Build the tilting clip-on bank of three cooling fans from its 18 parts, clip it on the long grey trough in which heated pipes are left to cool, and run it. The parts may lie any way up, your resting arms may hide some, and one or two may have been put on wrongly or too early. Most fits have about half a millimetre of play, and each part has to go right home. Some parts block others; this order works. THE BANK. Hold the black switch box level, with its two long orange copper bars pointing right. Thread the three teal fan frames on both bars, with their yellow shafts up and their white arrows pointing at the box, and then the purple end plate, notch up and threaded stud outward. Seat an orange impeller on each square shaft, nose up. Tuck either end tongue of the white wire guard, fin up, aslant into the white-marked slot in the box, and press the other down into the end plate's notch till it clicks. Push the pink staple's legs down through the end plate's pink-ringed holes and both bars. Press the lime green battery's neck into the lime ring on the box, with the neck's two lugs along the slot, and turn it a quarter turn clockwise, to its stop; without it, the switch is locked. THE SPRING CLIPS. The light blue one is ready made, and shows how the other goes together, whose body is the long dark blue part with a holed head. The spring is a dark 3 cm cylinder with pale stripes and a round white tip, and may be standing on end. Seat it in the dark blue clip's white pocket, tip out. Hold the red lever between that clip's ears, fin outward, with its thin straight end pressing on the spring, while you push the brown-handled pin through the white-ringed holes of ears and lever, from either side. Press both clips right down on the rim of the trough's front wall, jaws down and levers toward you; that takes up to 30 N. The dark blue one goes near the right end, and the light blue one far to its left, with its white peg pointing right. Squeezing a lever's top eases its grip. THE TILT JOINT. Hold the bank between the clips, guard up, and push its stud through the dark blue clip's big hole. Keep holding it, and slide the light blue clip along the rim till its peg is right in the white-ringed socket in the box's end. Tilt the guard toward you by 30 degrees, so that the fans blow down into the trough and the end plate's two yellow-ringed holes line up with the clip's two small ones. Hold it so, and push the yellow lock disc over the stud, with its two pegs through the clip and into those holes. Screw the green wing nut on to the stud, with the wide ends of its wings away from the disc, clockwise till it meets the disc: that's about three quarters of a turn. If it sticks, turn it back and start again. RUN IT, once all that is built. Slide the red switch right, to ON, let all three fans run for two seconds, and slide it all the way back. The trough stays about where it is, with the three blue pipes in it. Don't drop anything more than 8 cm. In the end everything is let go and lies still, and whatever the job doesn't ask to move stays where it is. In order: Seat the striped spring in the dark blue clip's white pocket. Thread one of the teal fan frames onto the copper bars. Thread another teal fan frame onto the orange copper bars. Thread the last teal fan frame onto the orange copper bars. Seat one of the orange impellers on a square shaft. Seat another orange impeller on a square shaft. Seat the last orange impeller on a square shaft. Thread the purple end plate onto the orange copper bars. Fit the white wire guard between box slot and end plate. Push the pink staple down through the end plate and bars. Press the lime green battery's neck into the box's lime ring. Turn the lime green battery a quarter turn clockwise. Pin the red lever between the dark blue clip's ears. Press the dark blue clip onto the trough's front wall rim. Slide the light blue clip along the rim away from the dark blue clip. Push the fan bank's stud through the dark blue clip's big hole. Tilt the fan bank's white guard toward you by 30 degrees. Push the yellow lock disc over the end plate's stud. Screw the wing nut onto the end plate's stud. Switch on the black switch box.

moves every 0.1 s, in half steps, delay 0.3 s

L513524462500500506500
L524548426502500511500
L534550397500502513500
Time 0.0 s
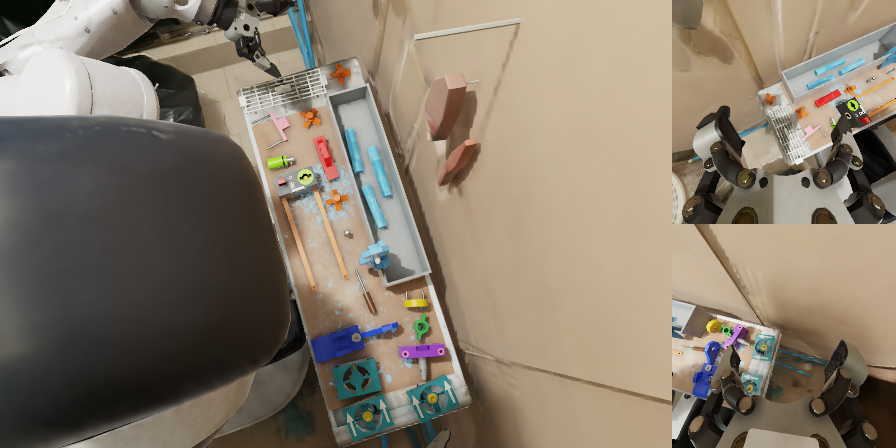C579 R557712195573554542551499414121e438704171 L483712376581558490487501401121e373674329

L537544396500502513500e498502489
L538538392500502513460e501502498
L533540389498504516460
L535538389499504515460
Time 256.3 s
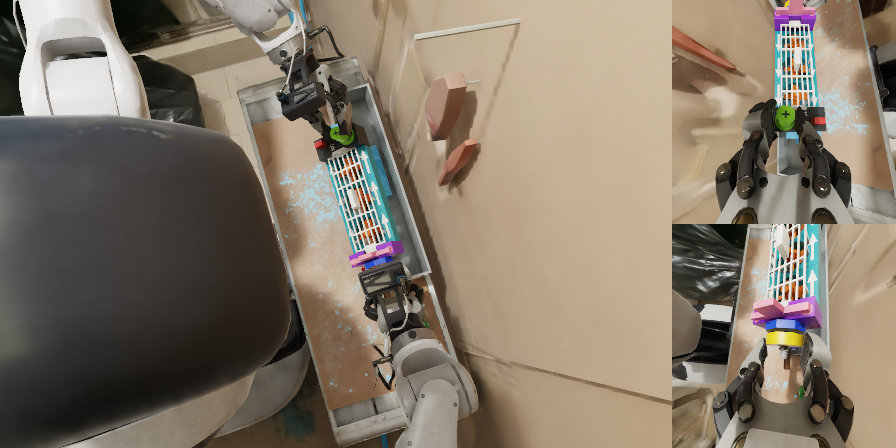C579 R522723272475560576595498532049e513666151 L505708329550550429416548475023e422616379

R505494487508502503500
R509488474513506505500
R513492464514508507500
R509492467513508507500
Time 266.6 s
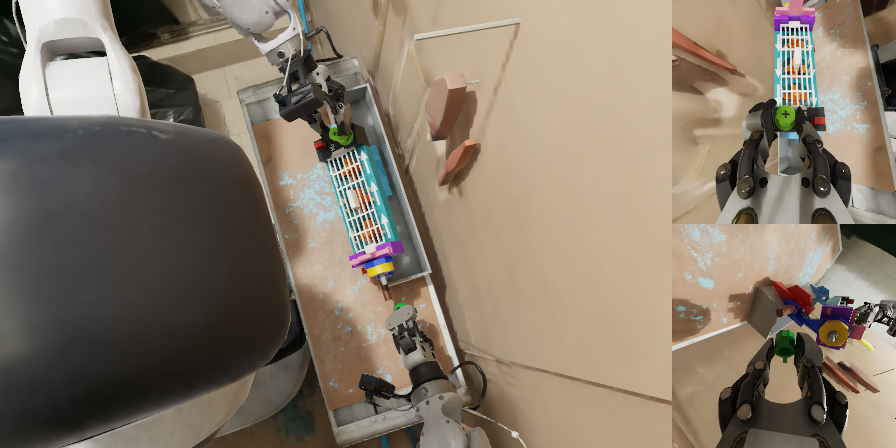C579 R532734255475548584446421530028e524641159 L505708328550550429416549475023e422616379

R488478504527504531490
R487474506525500526490e487546495
R485470507523500525490e477552486
R493480514516504516490
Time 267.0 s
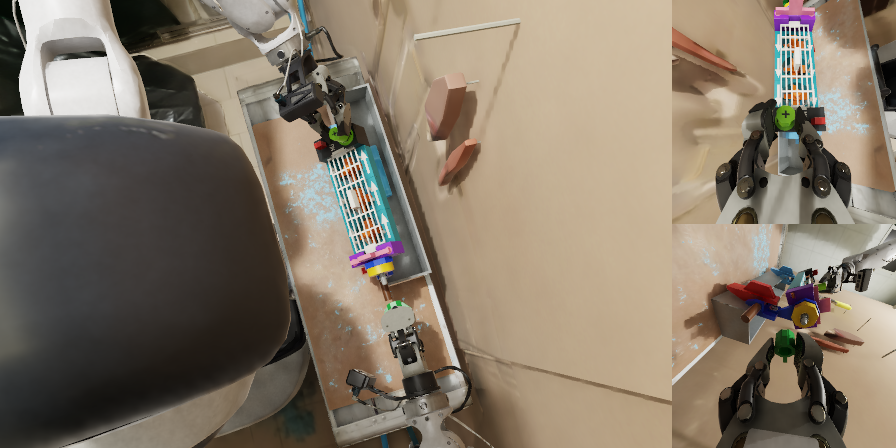C579 R529726256473515595474404508028e521652156 L505708328550550429416549475023e422616379

R492496523505502504490
R492500529
R491498533e487528495
R493498521e482526490
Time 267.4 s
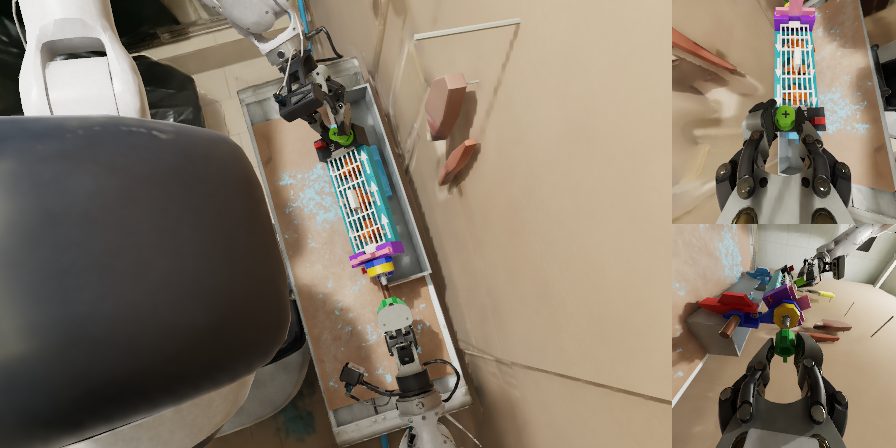C579 R526722259472499596487401496028e519660156 L505708328550550429416549475023e422616379

R500496506
hold
hold
hold
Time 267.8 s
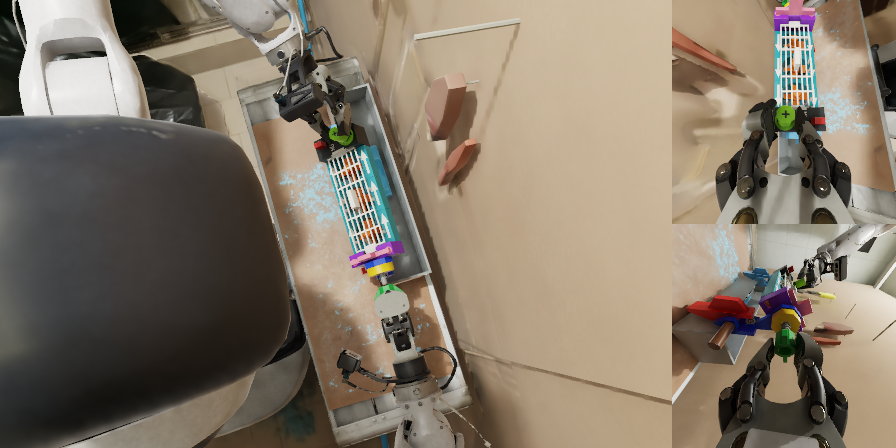C579 R525722263472499596487401495028e518663156 L505708328550550429416549475023e422616379

R499500502
R499498502499498502490
R497498508
R498498512e486518491
R497498508e484518490
hold
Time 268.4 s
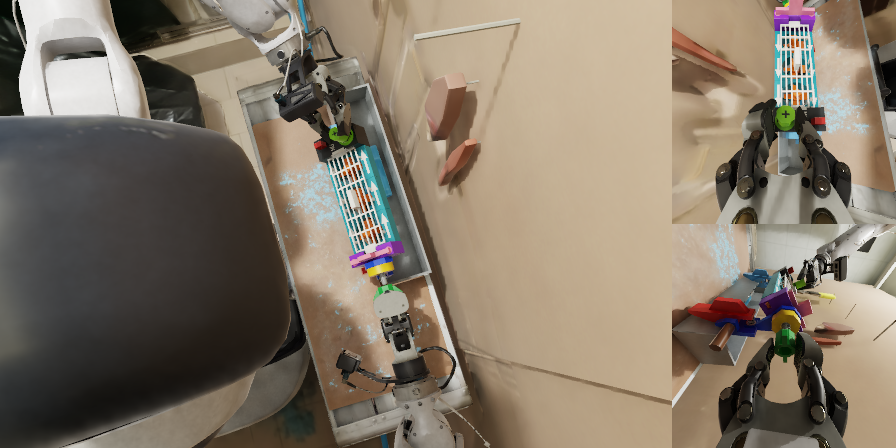C579 R524722264471499596488401495028e517664155 L505708328550550429416549475023e422616379

hold
hold
R497498501503500491490
R499498504507500481490
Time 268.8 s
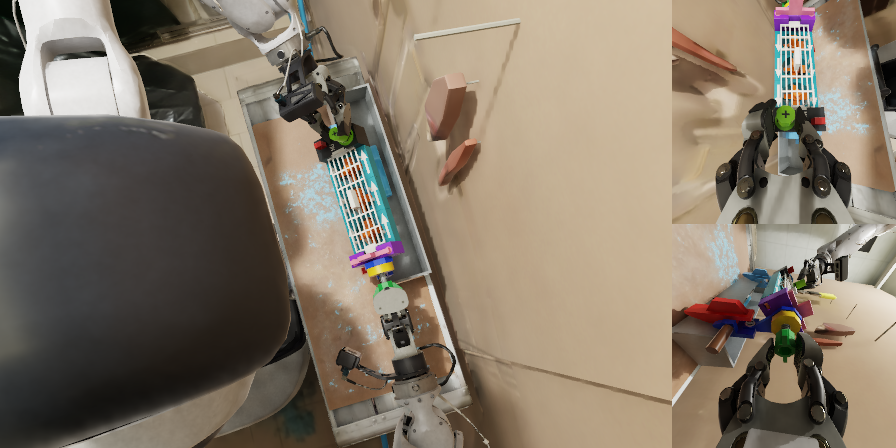C579 R524722265472499596488401495028e516666155 L505708328550550429416549475023e422616379

R501498504509502475490
R501498504508502471490e479524488
R499498502510500472490e475528487
R501498503511502474490
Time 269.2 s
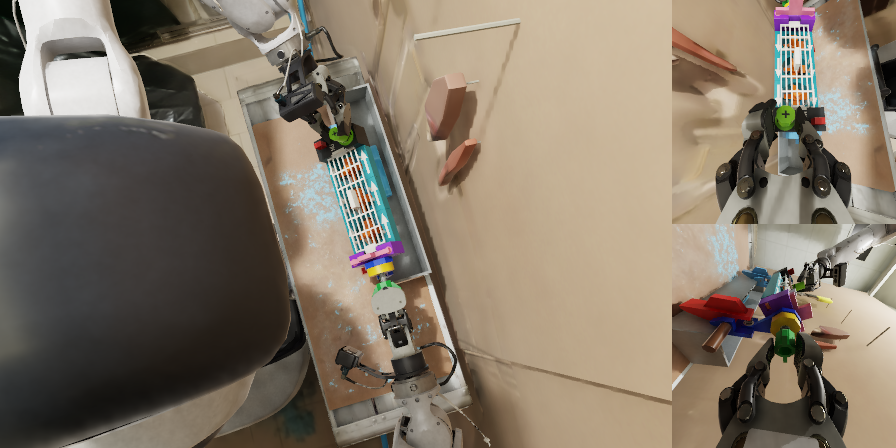C579 R524722265471499596475403492028e515667154 L505708328550550429416549475023e422616379

R501500504510502472490
R501498504510500472490
R499498502505500485490
Re489512496
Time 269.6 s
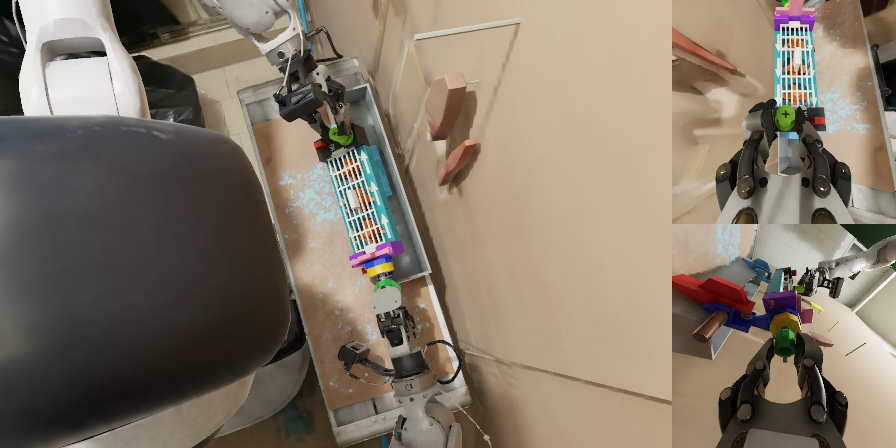C579 R524722266471499596457411487028e512670153 L505708328550550429416549475023e422616379

Re491510497
hold
hold
R499500502
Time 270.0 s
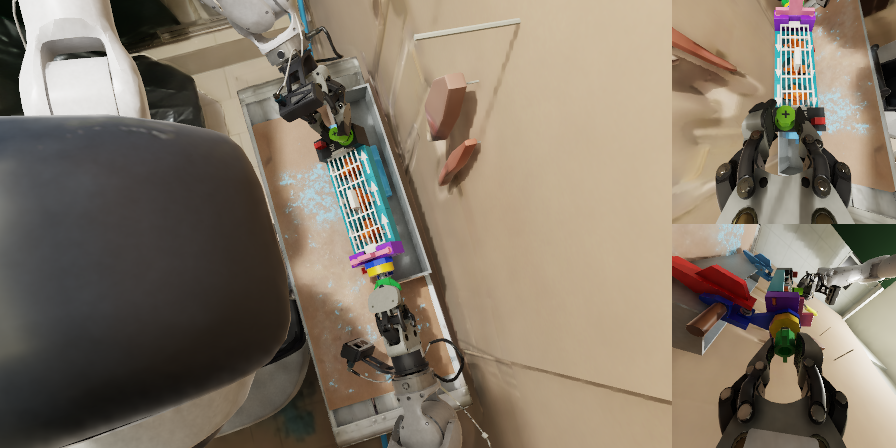C579 R524721266471499596449416484028e511672152 L505708328550550429416549475023e422616379

R498500506
R499500508
R499500510
R500500506e492512499
Re492510499
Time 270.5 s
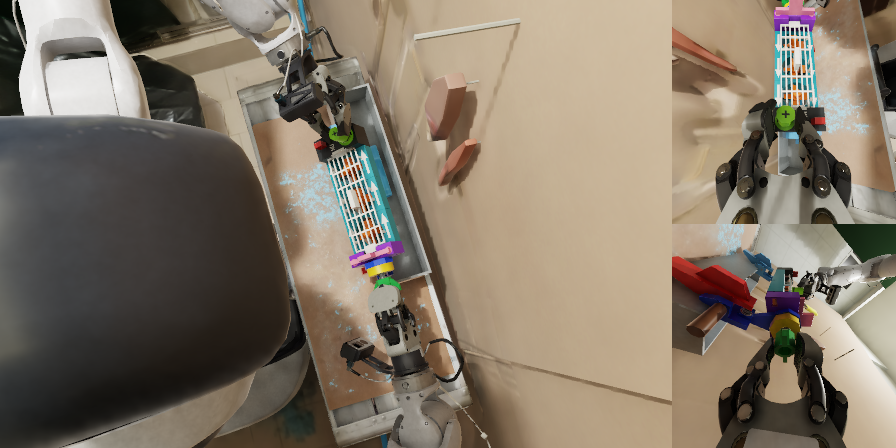C579 R524722267471499596449416484028e510673152 L505708328550550429416549475023e422616379

hold
hold
hold
R499500502489500537490
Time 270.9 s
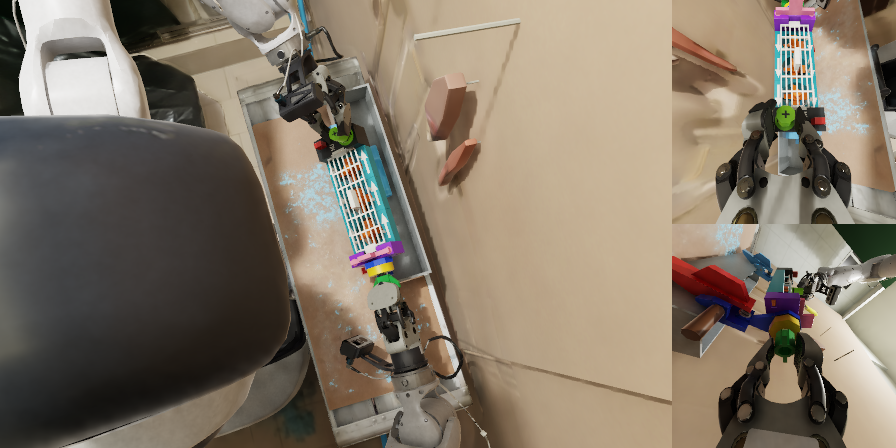C579 R523721268471499596449416484028e510674153 L505708328550550429416549475023e422616379

R499500502478500575490
R497500501473498588490
R496500501473496590490e501498498
R494500500474496586490e493506495
R496500501474498586490
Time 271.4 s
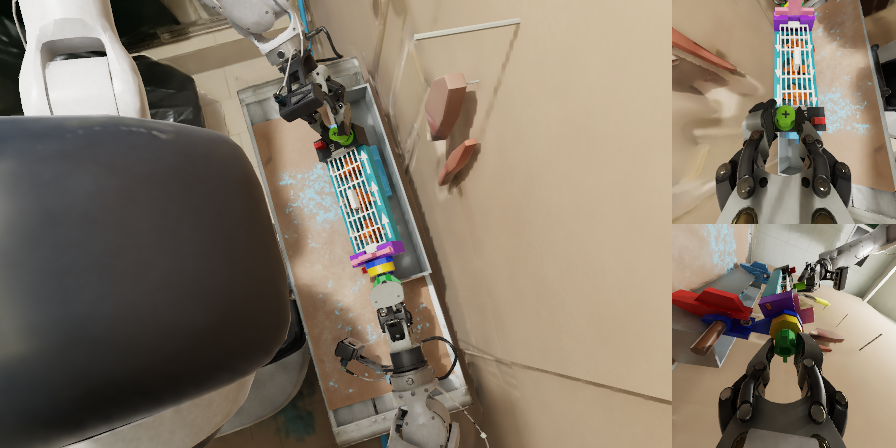C579 R524722268473499596490401496028e511672153 L505708328550550429416549475023e422616379

R496500501474498586490
R496498501475498584490
R496498501475498584490
R496498501475498584490e492508497
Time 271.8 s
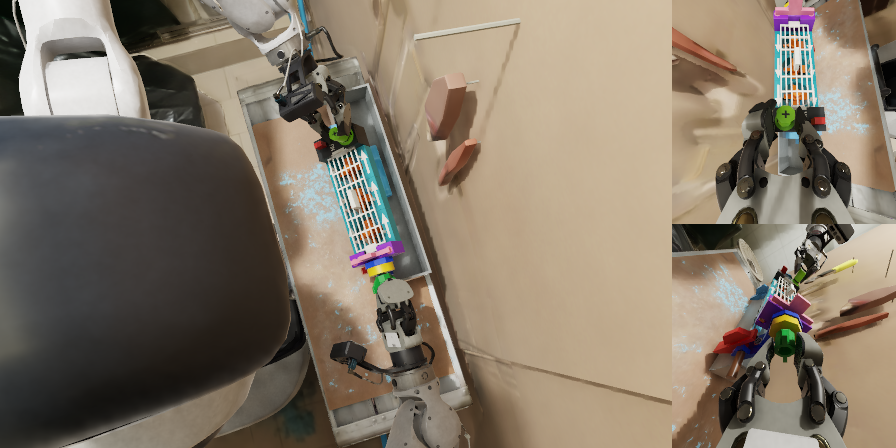C579 R523722268472500596553417515028e511672153 L505708328550550429416549475023e422616379

R497498501475498584490e491512497
R497498501474500586490
R497498501474500586490
R499496502476498585490
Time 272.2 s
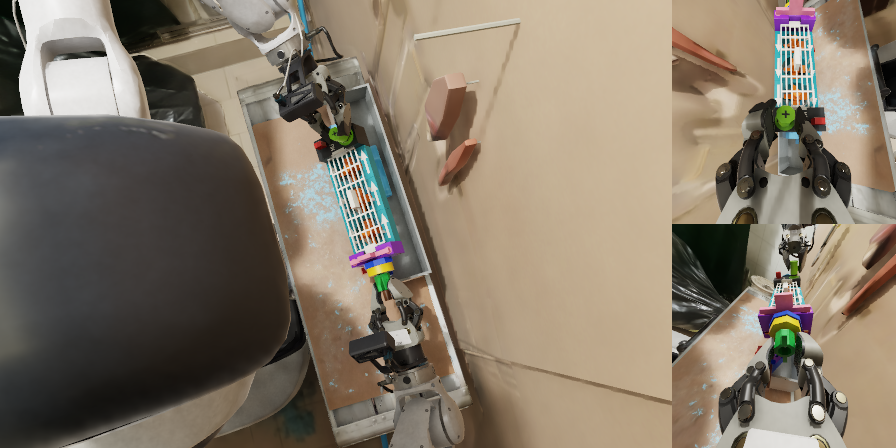C579 R523722268471500596588462527028e511672153 L505708328550550429416549475023e422616379

R499498502476498585490
R499498502475498584490
R497498501475496584490
R497498501474496586490
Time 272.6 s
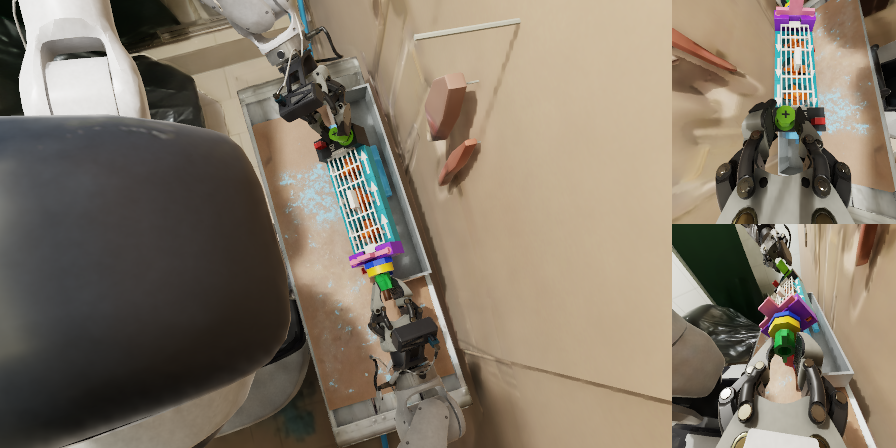C579 R523722268471499596589538527028e512672154 L505708328550550429416549475023e422616379

R499498502475496576490
R500498500477496570490
R498498499482496557490e504496506
R497498501485498548490e491512495
